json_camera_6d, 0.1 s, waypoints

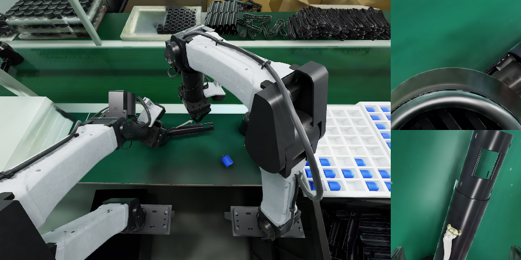R -3 -60 534, 2 49 87, 42 79 -45, 61. L -147 7 573, 24 2 97, 88 41 -23, 74. Camera 574, -2 -46 -89
{"right": {"position": [-0.003, -0.060, 0.534], "rotation": [0.908, -0.377, 0.186, 0.419, 0.788, -0.450], "gripper": 0.061}, "left": {"position": [-0.147, 0.007, 0.573], "rotation": [0.401, -0.913, -0.078, 0.884, 0.408, -0.230], "gripper": 0.074}}

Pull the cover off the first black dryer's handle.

{"right": {"position": [-0.002, -0.060, 0.533], "rotation": [0.909, -0.375, 0.183, 0.417, 0.791, -0.448], "gripper": 0.060}, "left": {"position": [-0.149, 0.008, 0.573], "rotation": [0.391, -0.918, -0.058, 0.891, 0.394, -0.225], "gripper": 0.033}}
